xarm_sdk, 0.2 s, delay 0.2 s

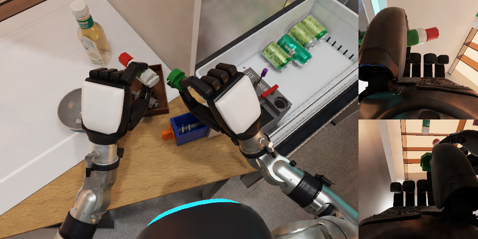R 320 -52 213, 48 87 -4, 5 2 100, 11, tips -62 87 181, -68 116 186, -56 85 122, -74 95 117, -93 101 109. L 371 14 208, 64 -76 -9, -18 -4 -98, 29, tips -25 -71 196, -26 -121 201, -29 -83 134, -49 -88 131, -70 -93 128. Camera 72 19 630, 40 -10 -91, -25 -97 0
right.set_servo_cartesian([320.1, -51.7, 212.6, 92.4, -2.0, 150.9])
right.set_gripper_position(92)
right.move_thumb(-61.9, 87.4, 181.1)
right.move_index(-67.6, 115.9, 185.8)
right.move_middle(-55.9, 85.2, 122.0)
right.move_ring(-74.3, 94.9, 116.7)
right.move_little(-92.5, 101.3, 108.6)
left.set_servo_cartesian([371.2, 13.9, 207.5, -95.3, -9.3, -139.0])
left.set_gripper_position(255)
left.move_thumb(-24.9, -70.9, 195.9)
left.move_index(-26.0, -121.2, 201.3)
left.move_middle(-29.1, -83.1, 134.3)
left.move_ring(-49.1, -87.5, 130.6)
left.move_little(-69.9, -92.8, 128.1)

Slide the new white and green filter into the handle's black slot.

right.set_servo_cartesian([320.1, -51.7, 212.7, 92.4, -2.0, 151.0])
right.set_gripper_position(0)
right.move_thumb(-62.0, 87.2, 181.2)
right.move_index(-67.4, 115.4, 185.5)
right.move_middle(-55.9, 85.2, 121.9)
left.set_servo_cartesian([346.3, 2.0, 211.6, -95.2, -8.4, -138.5])
left.set_gripper_position(117)
left.move_thumb(-24.9, -70.8, 196.0)
